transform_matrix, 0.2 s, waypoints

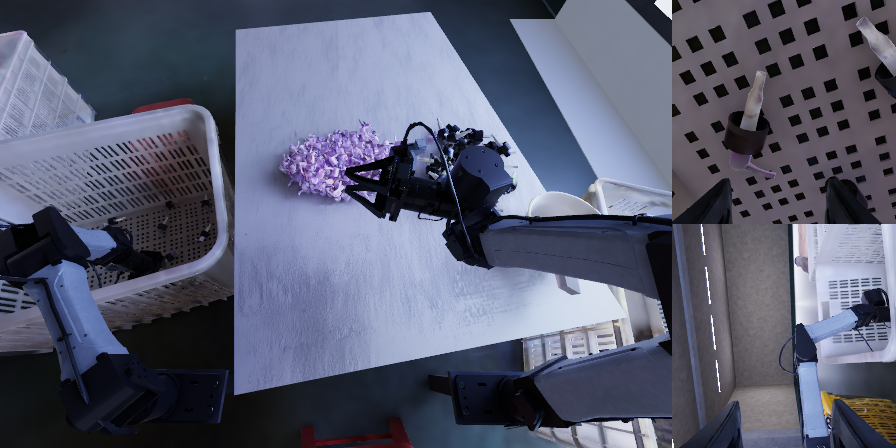R 329 -24 199, 26 97 -2, -2 -1 -100, 45. L 319 605 -315, 1 2 -100, 100 -8 1, 46. Camera 52 4 572, 46 0 -89, 1 -100 0
right matrix: 0.966 -0.023 0.257 0.329 -0.257 -0.010 0.966 -0.024 -0.019 -1.000 -0.016 0.199; gripper: 0.045
left matrix: 0.078 0.997 0.013 0.319 0.997 -0.078 0.015 0.605 0.016 0.012 -1.000 -0.315; gripper: 0.046

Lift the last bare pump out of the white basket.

right matrix: 0.966 -0.022 0.256 0.329 -0.256 -0.009 0.967 -0.024 -0.018 -1.000 -0.015 0.199; gripper: 0.046
left matrix: -0.253 0.967 0.024 0.343 0.967 0.252 0.018 0.573 0.012 0.028 -1.000 -0.298
